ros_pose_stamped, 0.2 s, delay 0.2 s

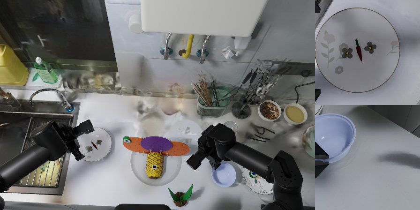R 362 -306 53, -33 -31 -89, 64 62 -45, 2. L 410 325 75, 8 -15 -99, -87 -49 0, 107. Camera 52 -26 1252, 45 0 -89, 5 -100 2
right_pose: {position: {x: 0.3618, y: -0.3059, z: 0.0532}, orientation: {x: -0.377, y: -0.896, z: 0.214, w: 0.092}}
right_gripper: {position: 0.0024}
left_pose: {position: {x: 0.4098, y: 0.3253, z: 0.0753}, orientation: {x: 0.861, y: -0.502, z: 0.073, w: 0.044}}
left_gripper: {position: 0.1066}

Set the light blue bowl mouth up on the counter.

right_pose: {position: {x: 0.3629, y: -0.3081, z: 0.0444}, orientation: {x: -0.376, y: -0.895, z: 0.221, w: 0.092}}
right_gripper: {position: 0.0000}
left_pose: {position: {x: 0.4098, y: 0.3255, z: 0.0753}, orientation: {x: 0.861, y: -0.502, z: 0.073, w: 0.045}}
